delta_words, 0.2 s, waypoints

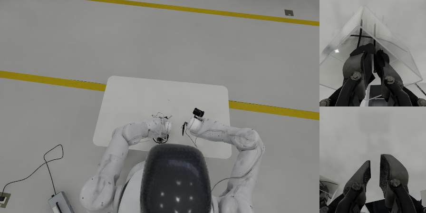R 246 1257 425, 8 95 30, 89 7 -46, 12. L 40 1347 377, 0 100 0, 98 0 -18, 1. Camera 1359, 2 91 42, 100 -2 0

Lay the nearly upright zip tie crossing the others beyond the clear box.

R right 0 open 1 L left 1 up 16 tipaway 0 close 1
